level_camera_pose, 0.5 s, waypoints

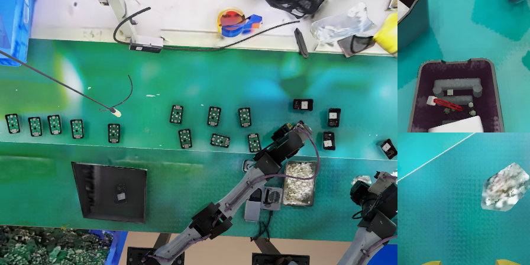R 547 1311 -97, 21 91 35, 84 1 -54, 26. L 351 1428 93, 55 69 47, 65 0 -76, 43. Camera 1489, 1 100 7, 100 -1 0
R637828226521591535584501446026 L588857273555569547565500424043

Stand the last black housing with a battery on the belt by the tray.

R637828226521591535585501447026 L589862274555569547565500424028
